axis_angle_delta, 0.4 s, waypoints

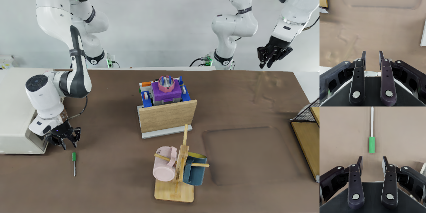R 656 -406 63, 20 2 -98, 25 -97 3, 39. L 410 430 316, 0 0 -100, 11 -99 0, 28. Camera 1031 -35 884, -58 3 -81, 1 100 2

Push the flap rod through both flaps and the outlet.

right position: 1.1 0.3 -0.3; rotation: 0.70 0.17 -0.69 2.0; gripper: 4.0
left position: 0.0 0.0 0.0; gripper: 2.8
